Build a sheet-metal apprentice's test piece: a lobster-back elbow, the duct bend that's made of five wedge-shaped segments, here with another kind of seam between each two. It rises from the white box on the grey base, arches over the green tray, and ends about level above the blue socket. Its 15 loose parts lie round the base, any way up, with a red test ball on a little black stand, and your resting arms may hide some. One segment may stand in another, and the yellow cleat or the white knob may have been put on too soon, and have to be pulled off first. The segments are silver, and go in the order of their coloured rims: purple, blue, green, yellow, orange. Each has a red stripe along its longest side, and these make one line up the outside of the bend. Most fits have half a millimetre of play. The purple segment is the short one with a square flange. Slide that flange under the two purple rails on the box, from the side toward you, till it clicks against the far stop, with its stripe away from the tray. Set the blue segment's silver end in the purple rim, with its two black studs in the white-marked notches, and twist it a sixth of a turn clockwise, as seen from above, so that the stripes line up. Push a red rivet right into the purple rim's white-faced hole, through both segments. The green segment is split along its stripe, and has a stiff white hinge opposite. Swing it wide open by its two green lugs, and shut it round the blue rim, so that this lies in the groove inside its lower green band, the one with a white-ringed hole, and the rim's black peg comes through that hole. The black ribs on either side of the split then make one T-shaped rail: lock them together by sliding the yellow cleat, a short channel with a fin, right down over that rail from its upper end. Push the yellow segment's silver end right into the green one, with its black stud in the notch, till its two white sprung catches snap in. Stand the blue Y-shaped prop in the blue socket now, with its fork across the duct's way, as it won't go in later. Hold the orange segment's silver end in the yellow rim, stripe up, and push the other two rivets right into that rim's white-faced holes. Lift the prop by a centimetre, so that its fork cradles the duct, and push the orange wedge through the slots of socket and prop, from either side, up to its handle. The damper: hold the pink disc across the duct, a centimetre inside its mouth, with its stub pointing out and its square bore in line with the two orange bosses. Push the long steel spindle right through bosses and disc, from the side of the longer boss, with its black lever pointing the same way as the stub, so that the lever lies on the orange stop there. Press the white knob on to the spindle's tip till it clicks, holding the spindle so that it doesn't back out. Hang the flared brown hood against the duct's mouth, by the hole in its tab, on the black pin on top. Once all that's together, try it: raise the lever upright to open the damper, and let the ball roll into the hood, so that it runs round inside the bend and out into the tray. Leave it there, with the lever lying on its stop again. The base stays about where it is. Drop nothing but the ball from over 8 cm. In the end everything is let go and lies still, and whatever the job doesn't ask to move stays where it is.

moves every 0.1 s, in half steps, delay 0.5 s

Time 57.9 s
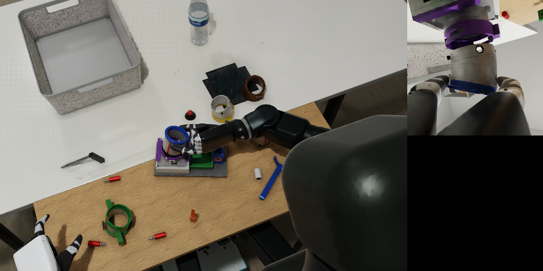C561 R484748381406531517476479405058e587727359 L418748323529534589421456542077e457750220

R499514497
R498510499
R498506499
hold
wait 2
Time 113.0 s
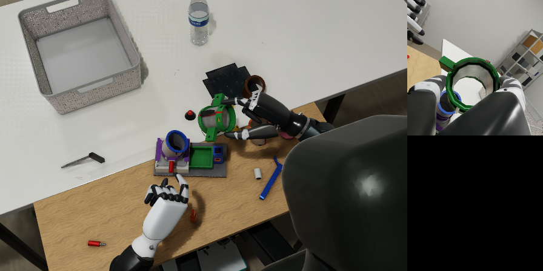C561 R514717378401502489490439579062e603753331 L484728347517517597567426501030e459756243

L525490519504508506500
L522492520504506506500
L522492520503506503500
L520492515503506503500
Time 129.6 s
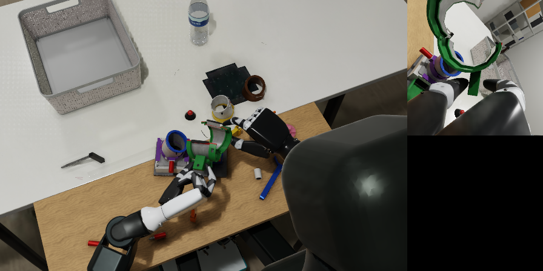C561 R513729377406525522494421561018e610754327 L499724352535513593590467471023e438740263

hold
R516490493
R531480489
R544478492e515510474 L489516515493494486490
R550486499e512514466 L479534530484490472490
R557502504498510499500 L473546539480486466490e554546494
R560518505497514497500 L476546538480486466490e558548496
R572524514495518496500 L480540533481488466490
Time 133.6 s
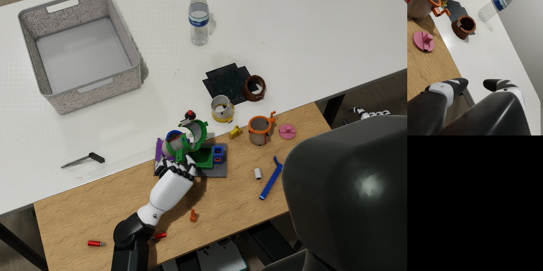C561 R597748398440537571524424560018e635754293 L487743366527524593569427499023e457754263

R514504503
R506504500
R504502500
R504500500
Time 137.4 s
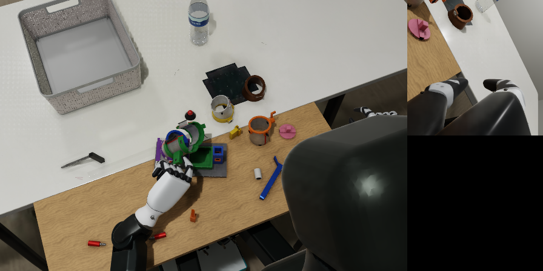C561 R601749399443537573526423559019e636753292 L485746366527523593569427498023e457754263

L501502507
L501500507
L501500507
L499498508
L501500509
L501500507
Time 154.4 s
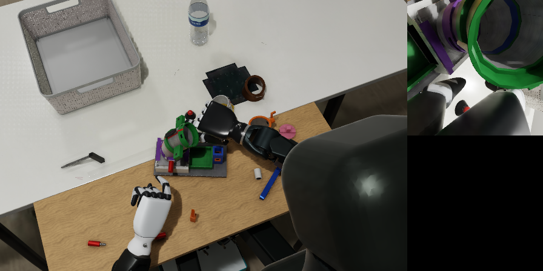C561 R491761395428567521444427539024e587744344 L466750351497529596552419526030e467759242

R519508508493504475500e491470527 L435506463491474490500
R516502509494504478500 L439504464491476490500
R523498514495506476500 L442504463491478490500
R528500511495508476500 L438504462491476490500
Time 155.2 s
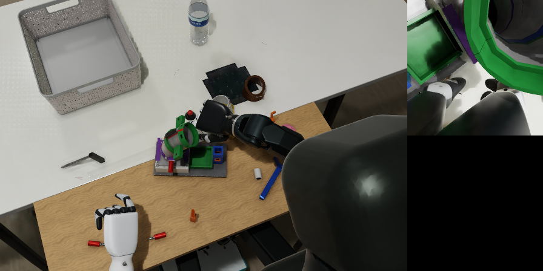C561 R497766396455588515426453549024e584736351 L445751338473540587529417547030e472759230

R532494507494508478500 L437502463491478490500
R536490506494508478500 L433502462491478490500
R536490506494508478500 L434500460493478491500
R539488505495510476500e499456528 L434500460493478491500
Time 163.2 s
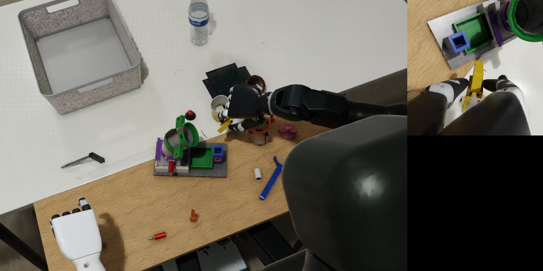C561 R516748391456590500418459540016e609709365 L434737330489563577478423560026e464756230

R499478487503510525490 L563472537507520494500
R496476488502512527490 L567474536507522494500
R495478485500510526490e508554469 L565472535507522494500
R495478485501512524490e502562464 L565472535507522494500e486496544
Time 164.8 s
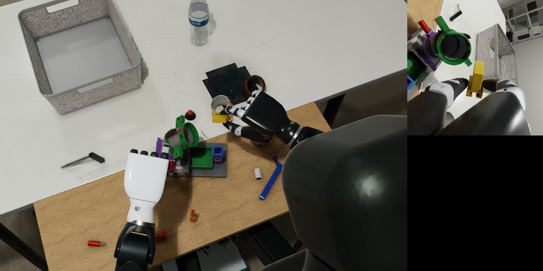C561 R512724382413539529477414546016e611742342 L484720357545552573499418558026e458755262

R491492490496506509490e452530454 L532488522502510501500e492484531
R493498491496500505490 L530496521500508500500e489484528
R496500494 L528496520500508500500
Re473516472 L521494517502506501500
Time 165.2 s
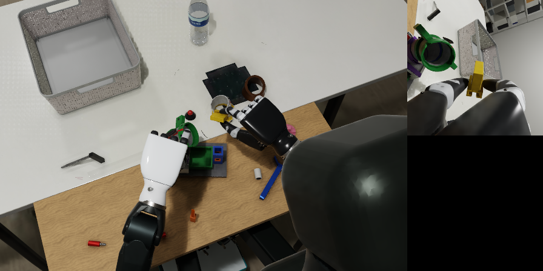C561 R511720380413529540491411545016e602751333 L493716363554550568505418557026e458752271

Re467518465 L518496514503506499500
L517496511
R497502497 L518498509500504500500
Re469512470 L518496509e492488514
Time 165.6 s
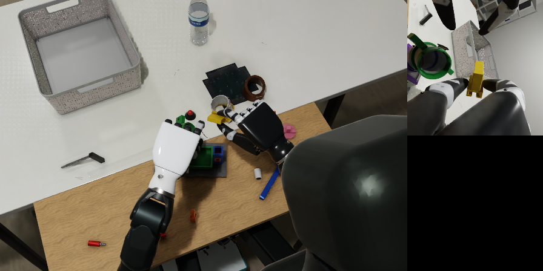C561 R510718379414526543497411546016e595757326 L500715367558550564509418557026e458750278

R505500504e461514463 L517496511500504500500e489488515
L514498508
R497502497 L505498504
hold
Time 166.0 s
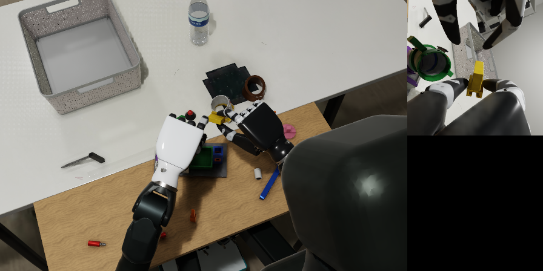C561 R510718378413525542498412547016e591758323 L502715370560550563510418556026e458749280

R503500503
R503500503
hold
hold
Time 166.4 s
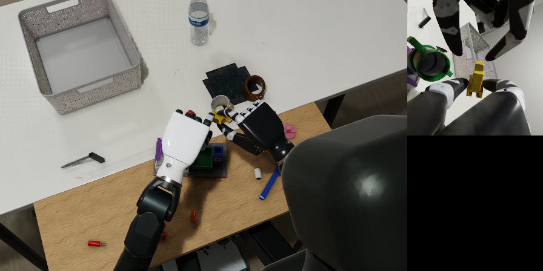C561 R510717378413524542498412547016e588760319 L505714372561551561512418556026e457747283

hold
hold
hold
L502504512
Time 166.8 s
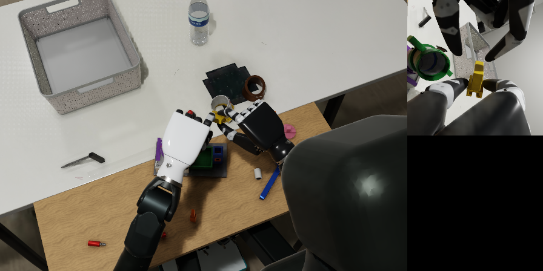C561 R510717378413525543498412547017e587760319 L505714372561550561512418556026e457747283

L504506521502502501500
L504510523
L503506514
L504504510
L505504513e492490510
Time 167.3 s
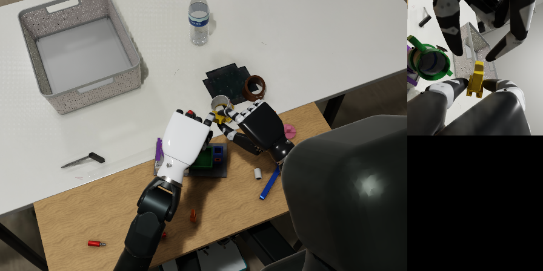C561 R510717378413525543498412547017e587760319 L505714372561550561512418556026e457747283

L505506515e490488509
L503508514
L498506514
L501504509
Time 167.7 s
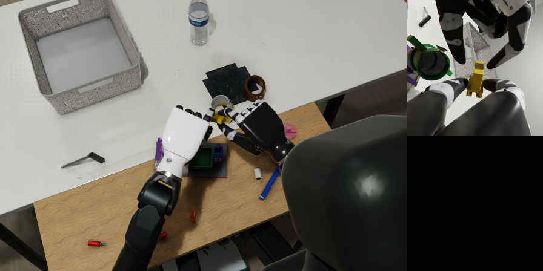C561 R510717378413525543498412547017e587760319 L505715375562550561511418556026e457746285

L500502504
hold
hold
hold
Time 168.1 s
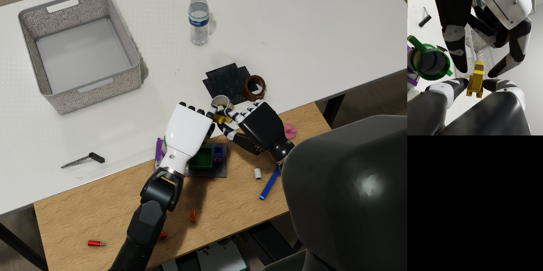C561 R510717378413525543498412547017e587760319 L506716378562550561512417555026e457745286

L500502500501502503477
L500500500501502503477
hold
hold
hold
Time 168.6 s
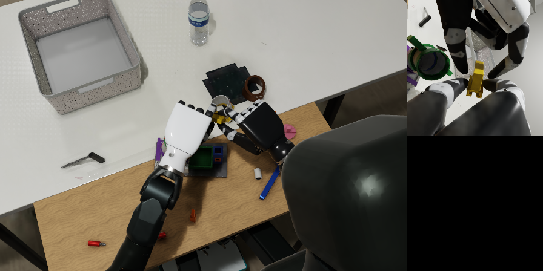C561 R510717378413525543498412547017e587760319 L506717379562550561512418555026e457745287

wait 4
R500500500500500500523
R500500500500500500523
R500500500500500500516
R500500500500500500505
R500500500500500500505
R500500500500500500505
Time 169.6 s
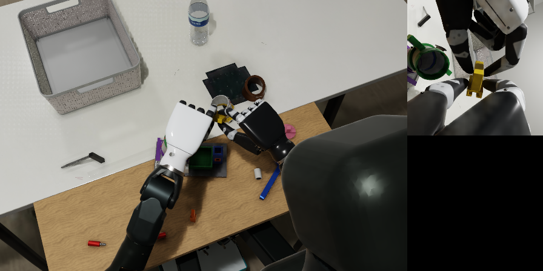C561 R510717379413524543498411546017e587760319 L506717379562550560513418555010e457745287

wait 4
R511488489
R521476481
R530472480e491504485 L488506502486500492496
R534476486e491506481 L477512504471502486496
R538492496500506500500 L468510504466502484496
R538502498501508498500 L464506509466502484496
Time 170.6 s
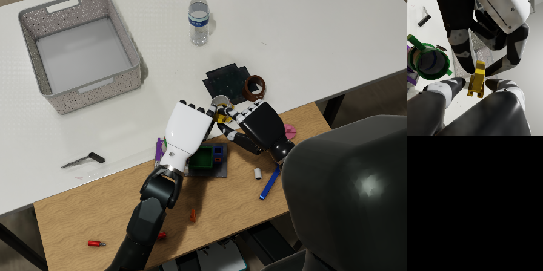C561 R510717378413525543497412547025e587760318 L507717379562550560513418555010e457745287

R554516511500512496500 L464506509467502484496
R567524517499514493500 L464508509467500484496
R575530522500516489500 L468506509471500486496
R575532522500514489500e546508473 L473506508474502489496
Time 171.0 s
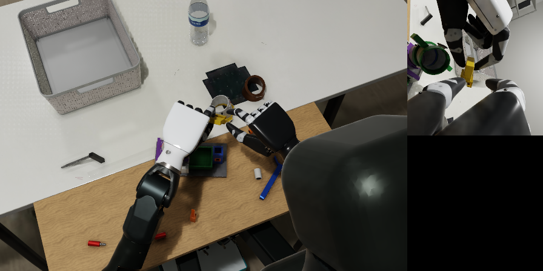C561 R516714375414526544497412547025e587761317 L504719378568554550509427568010e455743288

R571530521499514491500e542506472 L475504507478502491496
R569532517499514491500 L474502506479500489496
R569532517499514491500 L476504505477500488496
R572530519502514490500 L476506505476500490496
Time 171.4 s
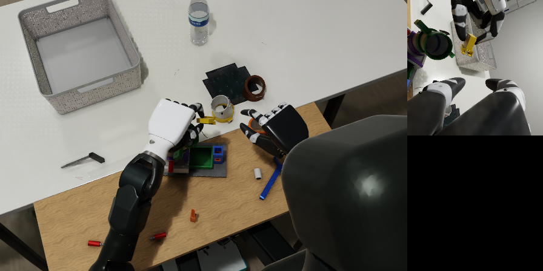C561 R525716377418528549498412547025e591762314 L499722379575556537503442581010e451739290

R572530519502512490500 L475506507476500490496
R574532520500514489500 L475504507477502488496
R574532520498514488500 L475504507479502489496
R572532519499514491500 L477504508479502489496
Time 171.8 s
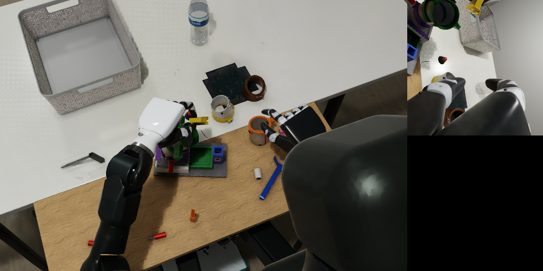C561 R538722381425533556497412548025e599763310 L495723379580555526501456590010e449736292

R573532521500514489500 L478504506477502488496
R572536519498514488500 L478504506476502490496
R572532519499512491500 L474510506480500492496
R572532519499512491500 L470516505484500491496
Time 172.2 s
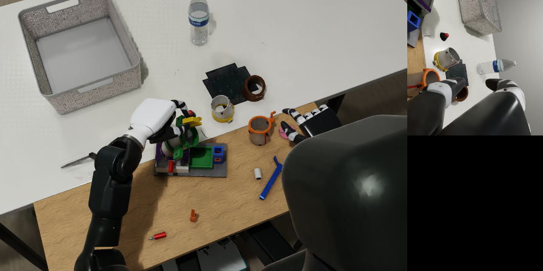C561 R553727385433537564497412548025e610762305 L491726380585551514499474597010e447732295

R574534520498514488500e530492475 L466522503484500491496
R572532519498514488500e524494478 L478514502489500495496
R572530519499514491500 L490502503
R570530518499514491500 L502496501
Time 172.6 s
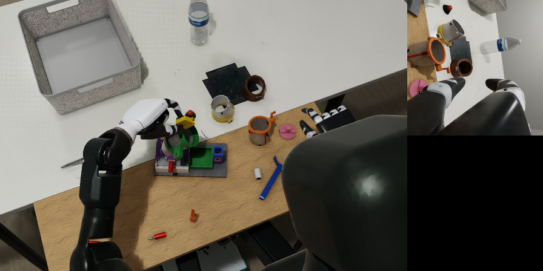C561 R564732388440540569496412548025e616761301 L487727381588547506500488599010e446728297

R572532519499514491500 L502496501
R572530519500514489500 Le490492498
R572530519500514489500 Le490492498
R571528521500514489500
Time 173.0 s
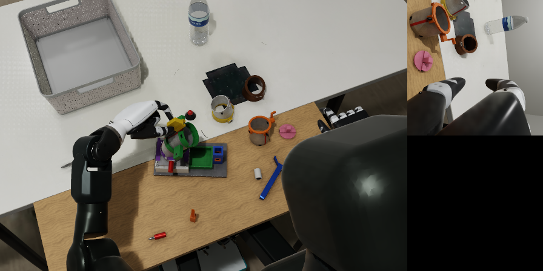C561 R578738392449544574496413548025e623760296 L482731381590543502499498600010e445726298

R571530521499514491500
R566526518499512491500
R546518510500508494500
R537512509500506494500
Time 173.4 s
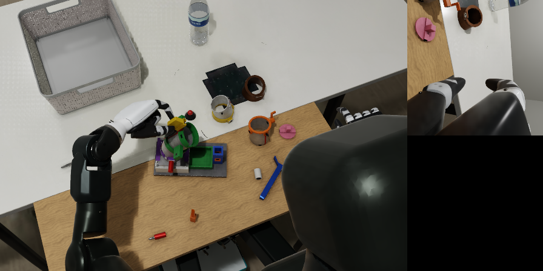C561 R590743395457546578495413549025e626758293 L483730381590543501500497600010e444726298

R535512510500506494500
R537510511500508494500
R531508508502506496500
R525506508
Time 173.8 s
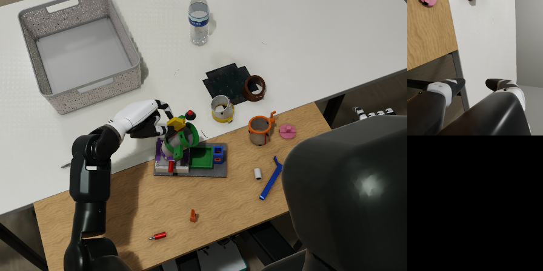C561 R603749399467548581495413550025e629757292 L482730381590543502500497600010e444725298

R524506505501504498500
R519504506502504496500
R517502505
R517502505501504498500
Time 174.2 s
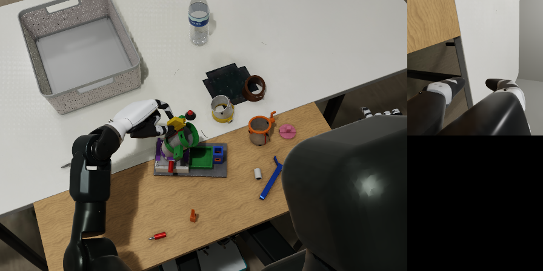C561 R608751401471549582494413550025e631756292 L482730381590543502500497600010e444725298

R517502505
R512500503
R510498502
R506496502
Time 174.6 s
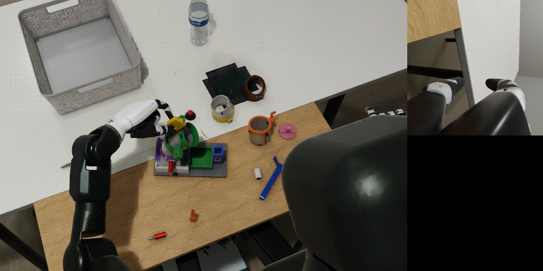C561 R611752402474549583494413550025e631756292 L482730381590543502500497600010e444725298

R504496502
R504496502
R504496502
R504496502
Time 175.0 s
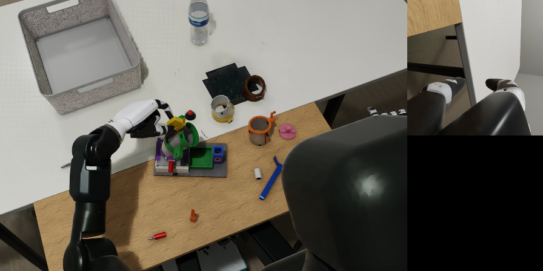C561 R613753402475550583495414550025e632756292 L482730381590543502500497600010e444725298

hold
hold
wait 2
L501506498499504502496
L500512496498506504496
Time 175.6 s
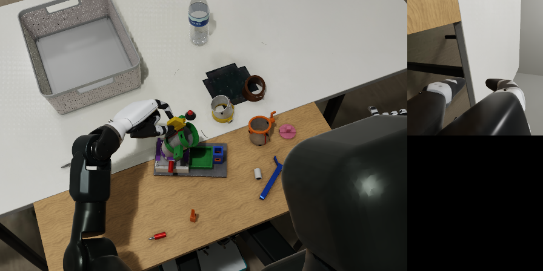C561 R613753402475549583495413550025e632755292 L482730381590543502500497600010e444725298

L498514495498508504496
L498516495498508504496
L499510497
L501504498
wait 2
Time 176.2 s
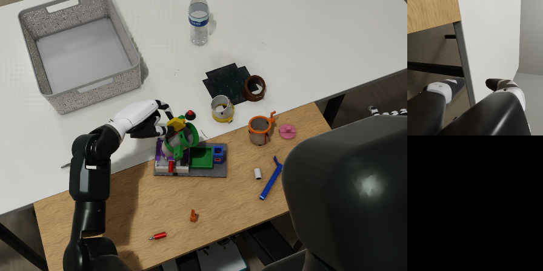C561 R613753402475549583495413550025e632755292 L482732381590544499503497600010e444725298

hold
hold
hold
hold
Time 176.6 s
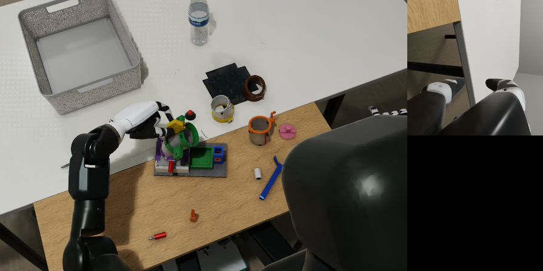C561 R613753402475549583495413550025e632755292 L482733381589545497504497600010e444724299

L499502497
L499504497
L499504497
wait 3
L496502498500502500496
L496504500
L493504501
L496504500
L496504500
L496504500
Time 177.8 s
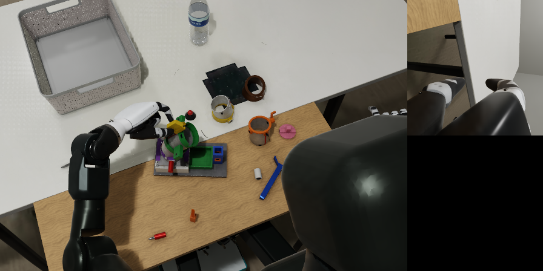C561 R613753402475549583495413550025e632755292 L482733380589546496506497600010e444724299

L496504500e488490497
L496504500e488490497
L492508499
L494506500
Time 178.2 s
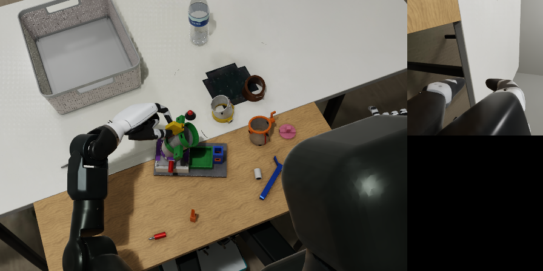C561 R613753402475549583495413550026e632755292 L481734380589546496506498600010e443724298

hold
hold
hold
hold
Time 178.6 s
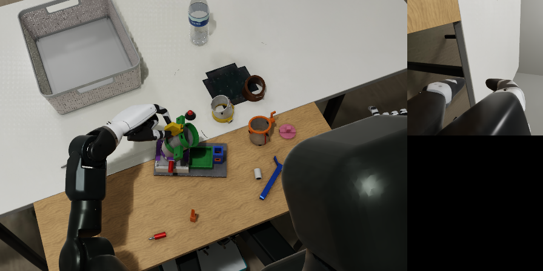C561 R613753402475549583495413550026e632755292 L480735380589545496506498600010e442723298

L496504500
L493508501
L489512500
L493508501
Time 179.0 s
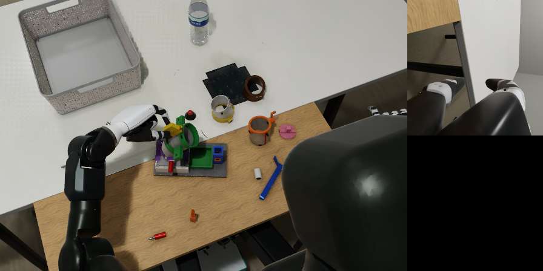C561 R613753402475549583495413550026e632755292 L480736380589545496506498600010e442723298

L493508501
L491510501502500501496
L491510501
L489510500
L488512502
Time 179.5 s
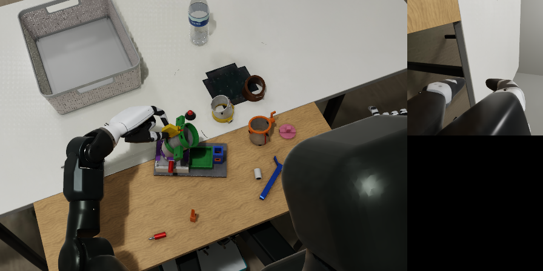C561 R613753402475549583495413550026e632755292 L478737380589545496506498600010e442723298

L488512502
L488512502
L488510502503500499496
L488510502
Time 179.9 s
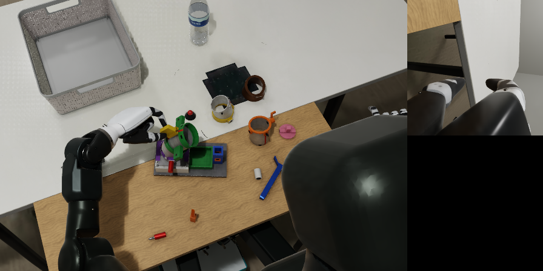C561 R613753402475549583495413550026e632755292 L477738380589546496507497600010e442723298

L493508501
L496504500
L496504500
L497504501
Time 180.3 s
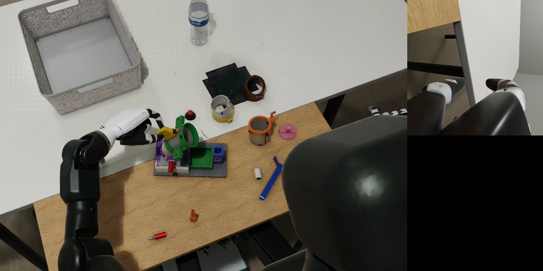C561 R613753402475549583495413550026e632755292 L475741380589545496507496600010e442723298

hold
hold
hold
L498502499
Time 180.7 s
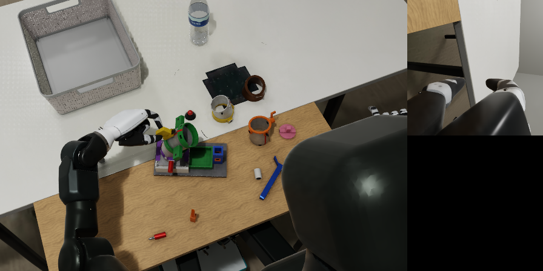C561 R613753402475549583495413550026e632755292 L475741381589545496507495600010e442723298

L496504500
L496506500
L496504500
L496504500
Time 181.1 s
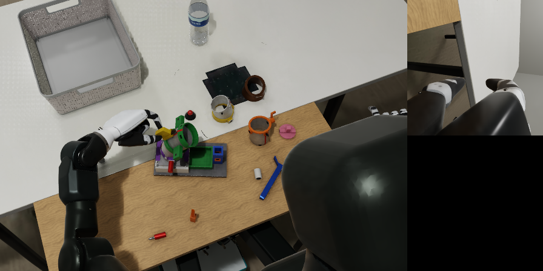C561 R613753402475549583495413550026e632755292 L474742381589545496507496600010e442723298

L496504500
L496506500
L494506500
L494506500
L500500500500500500496
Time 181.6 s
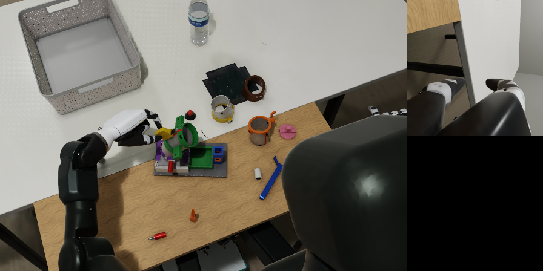C561 R613753402475549583495413550026e632755292 L474742381589545496507495600010e442723298

hold
hold
hold
hold
hold
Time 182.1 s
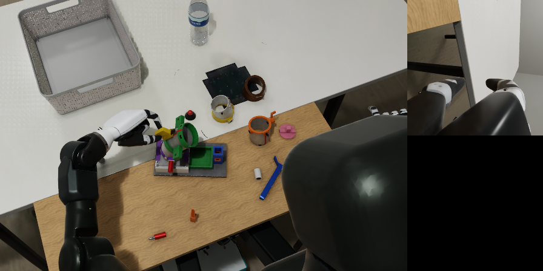C561 R613753402475549583495413550026e632755292 L474742381589545496507494600010e442723298

hold
hold
L500502500500500500520
L500500500500500500520
L498500499500500500511
L500498500501500498505
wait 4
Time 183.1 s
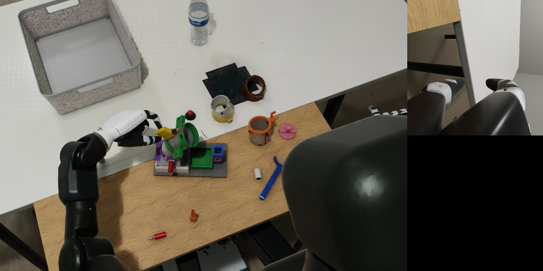C561 R613753402475549583494413550026e632755292 L474742381589545496507495600015e442723298

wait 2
L486462503500500500540
L470424505500500500540
L483394504501500503538
L506378502505500504522
L532380496506502502512
L541384495504502502505
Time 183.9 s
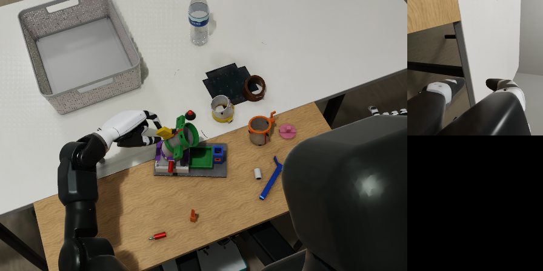C561 R613753402475549583494413550026e632755292 L473742380589545496507496600024e441722298

L548388498e486442518
L552388504e490434524
L555396514503500510500
L561398521501500513500
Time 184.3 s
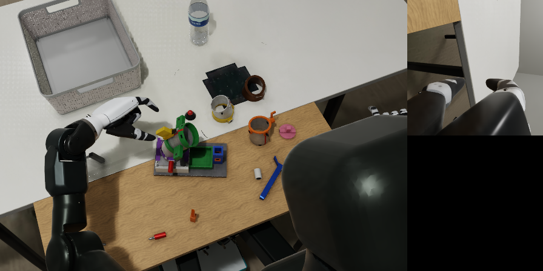C561 R613753402475549583494413550026e632755292 L473722380589545497506497600068e437714300

L566410529496502524500
L567422536492502536500e543370563
L566436544492502540500e557364560
L558442548497502544500
